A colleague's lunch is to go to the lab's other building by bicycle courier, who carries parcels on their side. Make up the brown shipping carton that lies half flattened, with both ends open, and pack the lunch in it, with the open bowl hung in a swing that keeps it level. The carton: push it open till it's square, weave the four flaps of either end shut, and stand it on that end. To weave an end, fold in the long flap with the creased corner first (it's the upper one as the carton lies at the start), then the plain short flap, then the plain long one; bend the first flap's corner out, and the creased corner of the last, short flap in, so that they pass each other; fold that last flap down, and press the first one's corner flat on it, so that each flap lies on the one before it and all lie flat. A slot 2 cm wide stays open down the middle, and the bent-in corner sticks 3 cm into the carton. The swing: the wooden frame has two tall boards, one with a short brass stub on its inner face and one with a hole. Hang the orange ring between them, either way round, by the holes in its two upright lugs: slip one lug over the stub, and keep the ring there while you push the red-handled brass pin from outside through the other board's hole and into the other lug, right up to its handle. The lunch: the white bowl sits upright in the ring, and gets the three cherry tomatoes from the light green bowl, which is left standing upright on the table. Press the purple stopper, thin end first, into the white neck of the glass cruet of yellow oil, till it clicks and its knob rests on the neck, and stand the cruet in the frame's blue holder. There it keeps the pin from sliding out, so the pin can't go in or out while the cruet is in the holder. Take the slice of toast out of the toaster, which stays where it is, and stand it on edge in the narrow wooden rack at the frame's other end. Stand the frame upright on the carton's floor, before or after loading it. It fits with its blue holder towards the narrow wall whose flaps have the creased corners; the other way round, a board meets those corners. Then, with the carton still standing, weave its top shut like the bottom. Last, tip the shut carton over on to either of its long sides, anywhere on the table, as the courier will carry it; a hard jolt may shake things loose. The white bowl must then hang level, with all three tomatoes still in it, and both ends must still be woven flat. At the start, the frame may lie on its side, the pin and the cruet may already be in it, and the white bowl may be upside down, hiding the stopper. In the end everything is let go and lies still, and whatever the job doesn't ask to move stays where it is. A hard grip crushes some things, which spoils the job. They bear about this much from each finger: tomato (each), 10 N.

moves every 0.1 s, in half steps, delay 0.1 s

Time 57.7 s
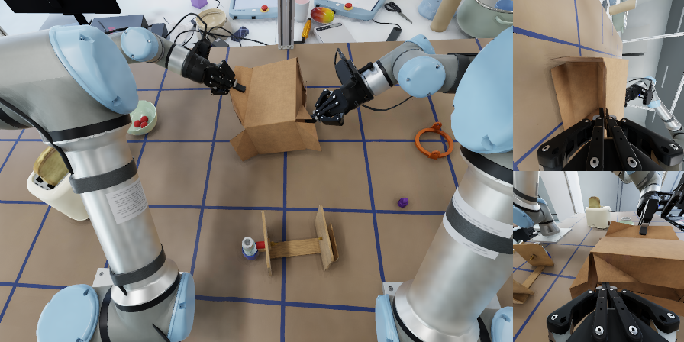C560 R524662382419556484484506599001 L480658410588541475541409496004

R514456519
R510452520
R508458519
R511476516
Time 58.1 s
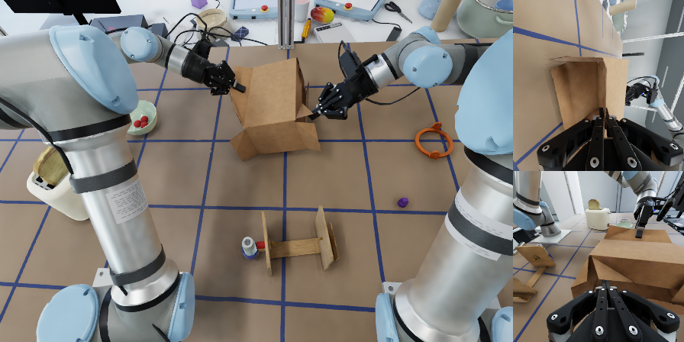C560 R526658384419556484484506599001 L480658410588541475541409496004

R516492512
R519504509
R521512508
R521518506
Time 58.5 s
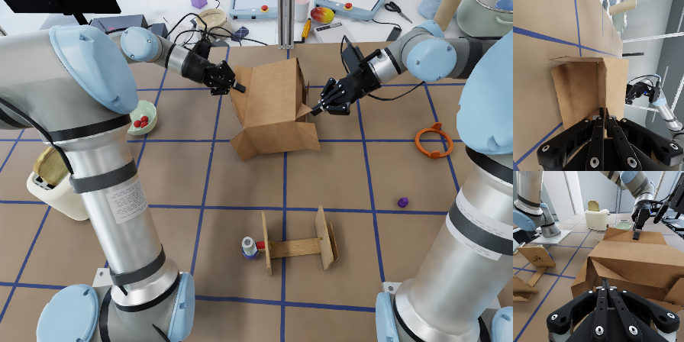C560 R528657385419556484484505599001 L480658410588541475541409496004

R521518506
R518516505
R516514504
R514514504
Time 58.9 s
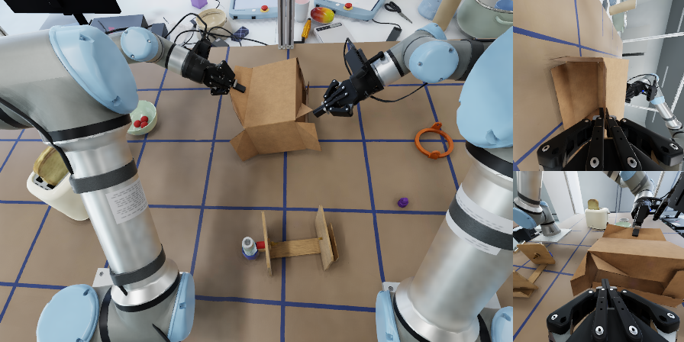C560 R530660385419556484484505599001 L480658410588541475541409496004

R513512502
R511512503
R511512503
R511510503
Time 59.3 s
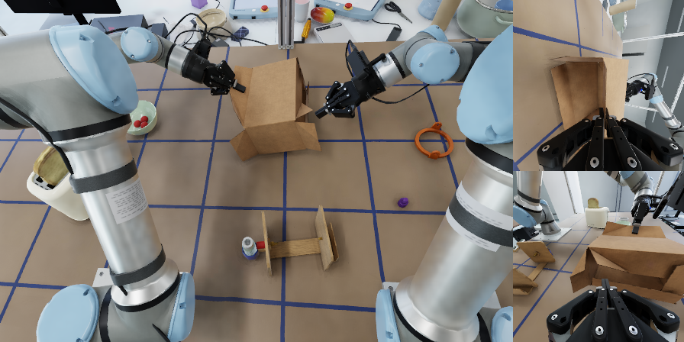C560 R531661386419556484484505599001 L480658410588541475541409496004

R509510503
R509508502
R507508502
R507506502
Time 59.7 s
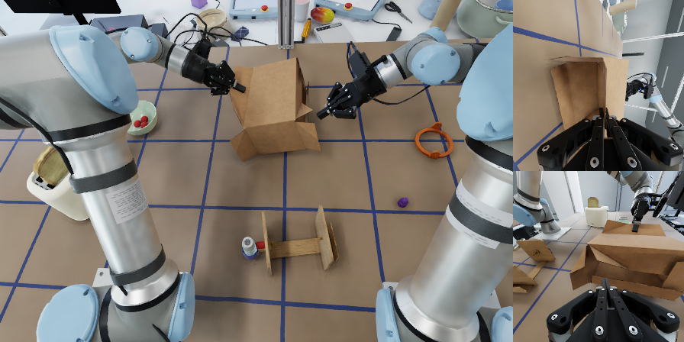C560 R532663386419556484484505599001 L480658410588541475541409496004

R507506502
R507506502
R507504502
R507504502
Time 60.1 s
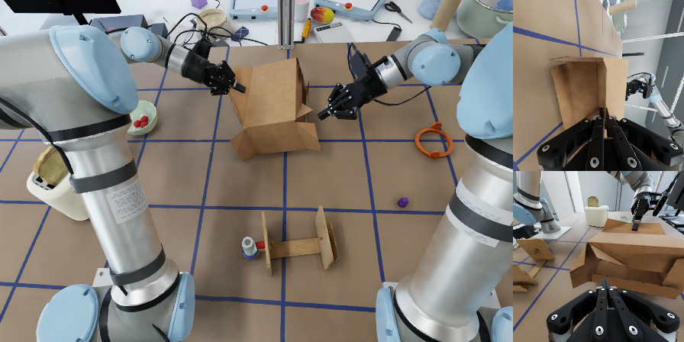C560 R533663386419556484484505599001 L480658410588541475541409496004

R507504502
R507504502
R505504503
R505504503
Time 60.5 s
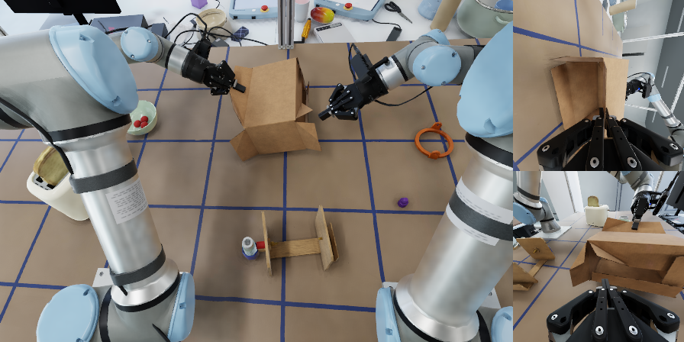C560 R534664386419556484484505599001 L480658410588541475541409496004

R505504503
R504504501
R502502501
hold
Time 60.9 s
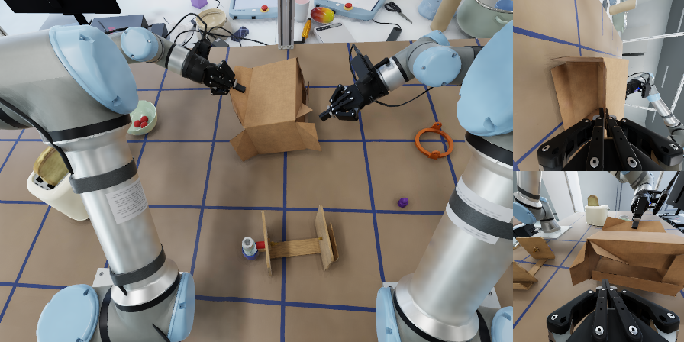C560 R534665386419556484484505599001 L480658410588541475541409496004

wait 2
R507498489
R513498480500502500500
R518496470
R521492465502504499500
R521492460
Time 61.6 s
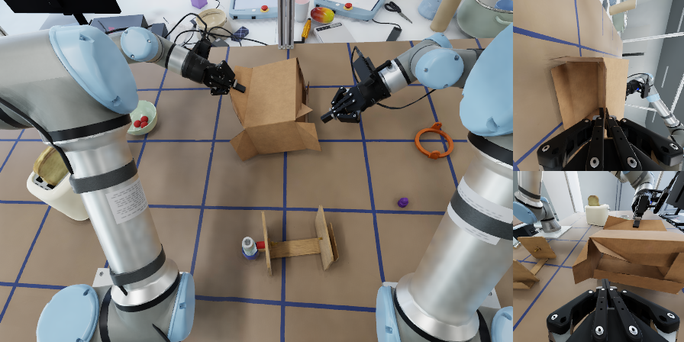C560 R536665384419556484485506599001 L480658410588541475541409496004

R523492458502504499500
R521494460502504499500
R515496460502508499499
R508498458504510499499
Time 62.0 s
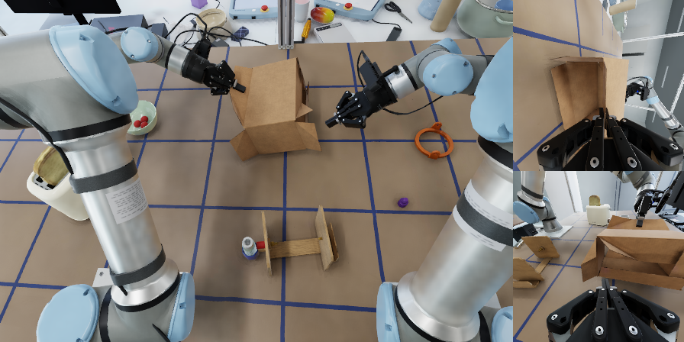C560 R539665379418556486487505599001 L480658410588541475541409496004

R503498455504512499499
R501498454504514499499
R501500454504514499499
R498500452504516499499
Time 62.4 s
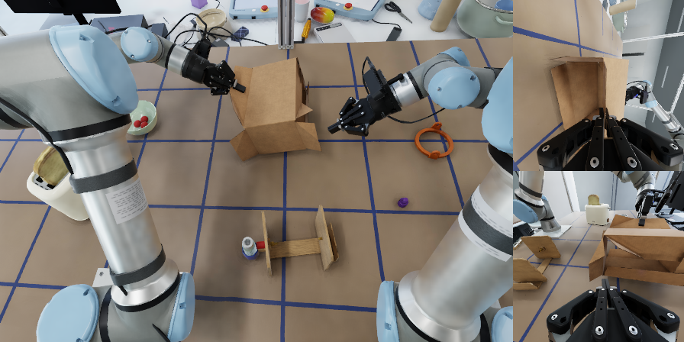C560 R539665373418557491492504600001 L480658410588541475541409496004

R499500454504516499499
R495500456504516499500
R493502454504516499499
R491502455504514499499
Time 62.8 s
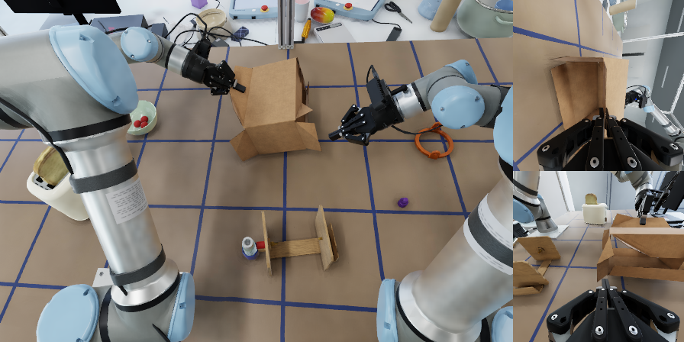C560 R539665368418557497498502600001 L480658410588541475541409496004

R491502455504514499499
R488504453504514501499
R488504453504516501500
R491502463502514501499
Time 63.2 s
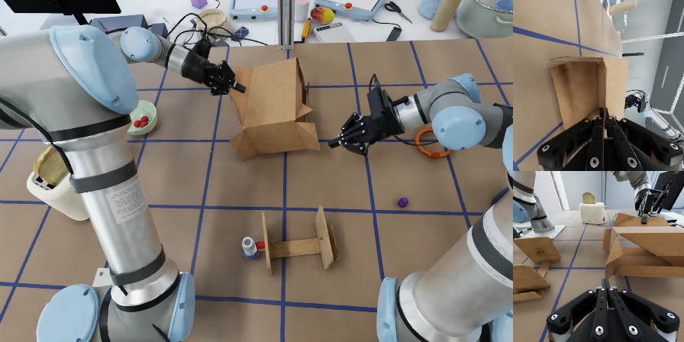C560 R538666362418557503504501600001 L480658410588541475541409496004

R482504474502510499499
R473504485502506499499
R465506494
R457508496
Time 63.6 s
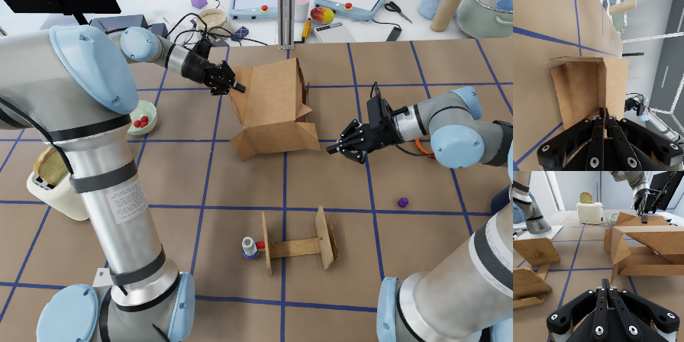C560 R535667359418557507508500600001 L480658410588541475541409496004

R458508500
R456510501
R454510501
R453512504
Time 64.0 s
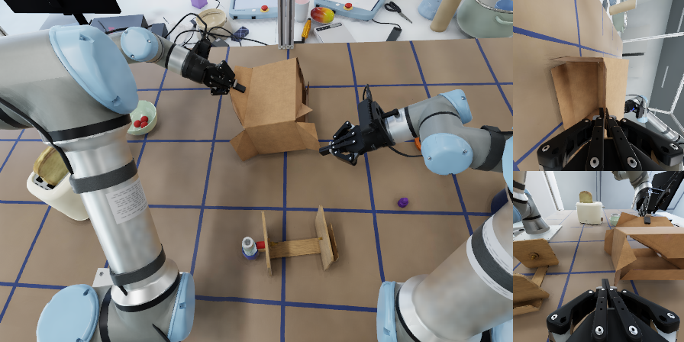C560 R530668359418557507509500600001 L480658410588541475541409496004

R453512504
R457510502
R476506511
R493500519
